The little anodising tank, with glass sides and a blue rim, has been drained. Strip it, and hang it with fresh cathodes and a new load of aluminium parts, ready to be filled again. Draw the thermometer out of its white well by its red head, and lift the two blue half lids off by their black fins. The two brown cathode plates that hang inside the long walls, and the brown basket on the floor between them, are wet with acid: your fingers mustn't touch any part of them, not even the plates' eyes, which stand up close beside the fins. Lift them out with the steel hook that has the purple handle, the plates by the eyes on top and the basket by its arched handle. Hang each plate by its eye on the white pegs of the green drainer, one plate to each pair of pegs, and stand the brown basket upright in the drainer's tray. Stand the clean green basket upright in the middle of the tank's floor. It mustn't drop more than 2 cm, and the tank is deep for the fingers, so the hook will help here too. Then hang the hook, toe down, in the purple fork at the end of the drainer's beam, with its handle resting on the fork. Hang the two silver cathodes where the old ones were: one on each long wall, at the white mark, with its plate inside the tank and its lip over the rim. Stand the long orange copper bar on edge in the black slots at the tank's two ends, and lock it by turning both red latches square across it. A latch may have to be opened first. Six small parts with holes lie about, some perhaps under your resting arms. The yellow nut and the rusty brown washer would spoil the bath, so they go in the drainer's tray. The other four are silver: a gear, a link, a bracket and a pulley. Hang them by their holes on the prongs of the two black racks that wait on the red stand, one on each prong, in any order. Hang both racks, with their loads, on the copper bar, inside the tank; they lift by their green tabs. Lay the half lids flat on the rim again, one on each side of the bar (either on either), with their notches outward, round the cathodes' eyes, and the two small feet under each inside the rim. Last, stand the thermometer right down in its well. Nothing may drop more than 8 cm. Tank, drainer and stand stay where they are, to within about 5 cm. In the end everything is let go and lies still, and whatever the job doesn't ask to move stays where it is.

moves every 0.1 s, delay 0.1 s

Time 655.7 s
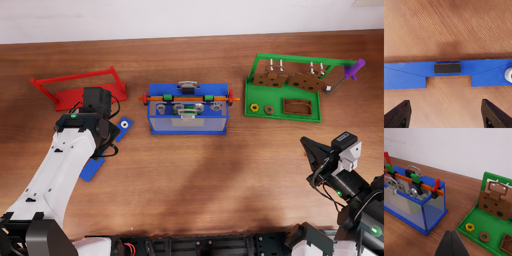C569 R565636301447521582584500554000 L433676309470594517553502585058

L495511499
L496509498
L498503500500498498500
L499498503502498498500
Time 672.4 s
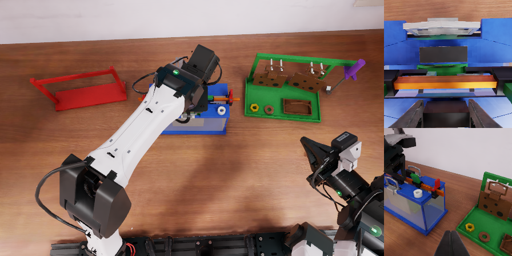C569 R565636301447521582584500554000 L499661335501594535600499501035

L500511502497501502490
L501513501497501502490
L501509500497500501490
L500505498
L500505498
L500505499
L500505499
L500505499
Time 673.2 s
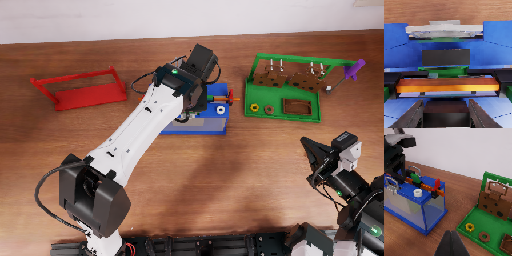C569 R565636301447521582584500554000 L498661335500594534600500500036

L501505500
L501505500
L501505500
L501505500
L501505500
L502504501
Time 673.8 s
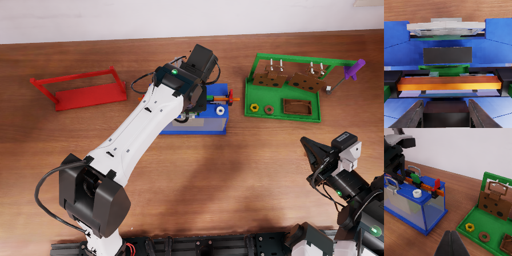C569 R565636301447521582584500554000 L498661335500594534600500500036

L502504502
L502504502
L502504502
L502504502
L505504504501499500490
L508503506503499500490
L505505507
L502508506500499501490
